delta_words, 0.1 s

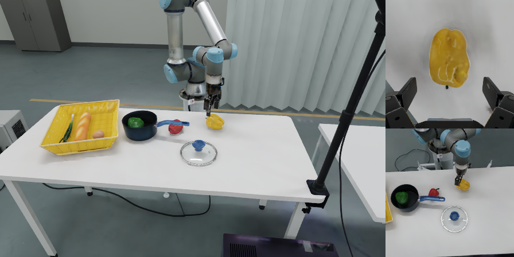R 102 632 1095, 1 100 0, -50 0 -86, 88. Camera 720, 0 56 83, 100 0 0

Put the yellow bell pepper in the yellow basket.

R left 1 down 27
